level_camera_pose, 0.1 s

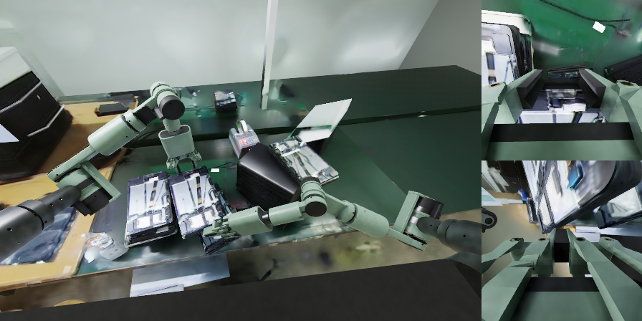R -101 606 240, -87 50 0, 50 87 -3, 0. L -216 596 490, -1 100 2, 91 0 41, 51. Base. Head -6 48. Camera 810, 0 75 67, 100 0 0
R475652310413550500550587497000 L446649372499600502591500541051 B500500500 E500500

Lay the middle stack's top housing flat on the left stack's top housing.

R464650311413550502550587497000 L436648374499600503592500539051
